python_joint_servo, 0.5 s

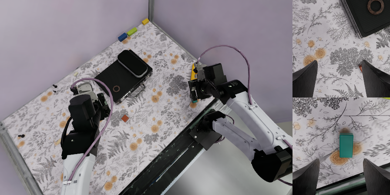R joints -22 49 33 -49 1 3, 156 -370 82, 40 -17 -90, -42 -91 -2, 61. L joints -35 101 85 -28 -8 -9, 400 52 181, 66 -29 -69, -38 -93 3, 63. Camera 152 -10 765, 24 -20 -95, -66 -75 0
right.servo_j([-0.386, 0.859, 0.571, -0.852, 0.013, 0.046])
right.gripper.move(0.061)
left.servo_j([-0.608, 1.762, 1.490, -0.496, -0.141, -0.164])
left.gripper.move(0.063)

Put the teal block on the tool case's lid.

right.servo_j([-0.417, 0.836, 0.482, -0.797, 0.004, 0.011])
right.gripper.move(0.060)
left.servo_j([-0.506, 1.543, 1.325, -0.597, -0.162, -0.194])
left.gripper.move(0.070)
